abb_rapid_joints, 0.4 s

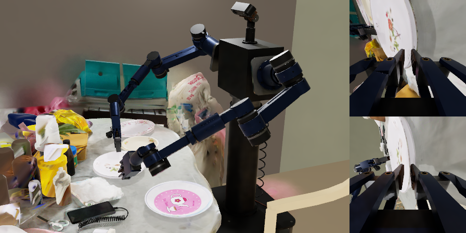R joints 153 -70 41 -2 43 -19, 589 -46 46, 14 86 -50, -9 -49 -87, 12. L joints 25 61 -35 14 -55 22, 628 186 49, 14 -76 -64, 5 65 -76, 13. Camera 935 1678 851, -32 -88 -34, -94 34 0
T_ROB_R: MoveAbsJ [153.2,-70.0,41.0,-2.1,43.4,-19.3], vmax, fine, tool0;
T_ROB_R: g_MoveTo 12.2;
T_ROB_L: MoveAbsJ [25.0,60.9,-35.2,14.0,-54.8,21.7], vmax, fine, tool0;
T_ROB_L: g_MoveTo 12.6;

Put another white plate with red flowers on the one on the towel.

T_ROB_R: MoveAbsJ [153.1,-67.4,44.3,-2.0,42.5,-19.4], vmax, fine, tool0;
T_ROB_R: g_MoveTo 12.6;
T_ROB_L: MoveAbsJ [24.7,59.5,-36.4,14.2,-55.2,21.5], vmax, fine, tool0;
T_ROB_L: g_MoveTo 13.1;
